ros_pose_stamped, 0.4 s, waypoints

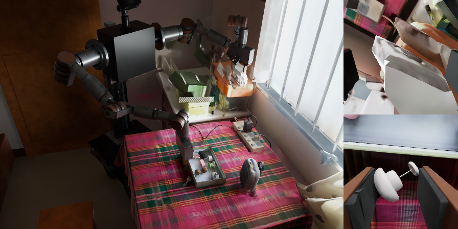R 598 -133 51, 2 3 -100, 91 -42 0, 32. L 478 427 344, 0 2 -100, -100 -3 0, 72. Camera 1400 -949 1117, -61 55 -56, 67 74 0
right_pose: {position: {x: 0.5985, y: -0.1333, z: 0.0508}, orientation: {x: -0.844, y: -0.536, z: -0.018, w: 0.009}}
right_gripper: {position: 0.0325}
left_pose: {position: {x: 0.4777, y: 0.4272, z: 0.3438}, orientation: {x: -0.717, y: 0.697, z: 0.007, w: 0.008}}
left_gripper: {position: 0.0718}

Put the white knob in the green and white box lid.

right_pose: {position: {x: 0.6053, y: -0.1291, z: 0.0688}, orientation: {x: -0.873, y: -0.487, z: -0.018, w: 0.008}}
right_gripper: {position: 0.0281}
